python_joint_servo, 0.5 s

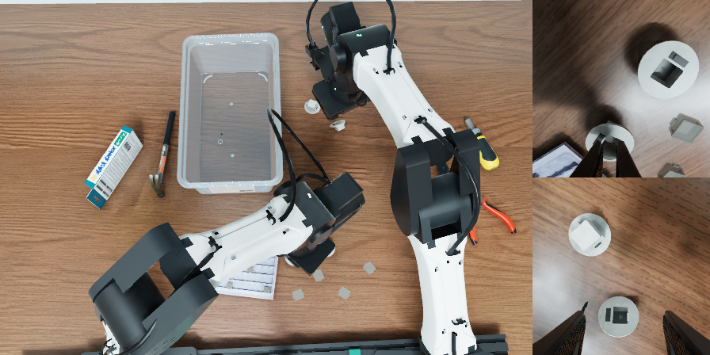R joints 17 139 121 -64 -1 -12, 485 -105 58, 14 6 -99, 47 -88 1, 48. L joints -56 112 72 -51 0 -11, 205 -24 39, 0 0 -100, -67 -75 0, 10. Camera 24 4 926, 34 3 -94, 0 -100 -3
right.servo_j([0.294, 2.432, 2.114, -1.113, -0.015, -0.206])
right.gripper.move(0.048)
left.servo_j([-0.979, 1.951, 1.251, -0.886, 0.004, -0.197])
left.gripper.move(0.010)

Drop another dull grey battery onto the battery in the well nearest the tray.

right.servo_j([0.295, 2.430, 2.064, -1.114, -0.018, -0.181])
right.gripper.move(0.049)
left.servo_j([-0.984, 1.962, 1.234, -0.885, 0.008, -0.182])
left.gripper.move(0.007)
